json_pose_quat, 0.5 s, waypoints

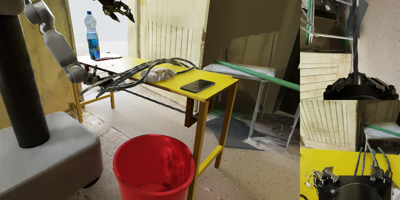R 420 -196 247, 82 14 -55, 15 -99 -2, 88. L 515 -15 -152, 86 -22 -46, -47 1 -88, 11. Camera -146 -869 239, 67 62 -40, 68 -73 1
{"right": {"position": [0.420, -0.196, 0.247], "rotation": [0.045, -0.879, -0.061, -0.470], "gripper": 0.088}, "left": {"position": [0.515, -0.015, -0.152], "rotation": [0.298, -0.560, 0.646, -0.425], "gripper": 0.011}}

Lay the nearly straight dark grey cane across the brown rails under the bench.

{"left": {"position": [0.492, -0.015, -0.150], "rotation": [0.295, -0.565, 0.645, -0.422], "gripper": 0.044}}
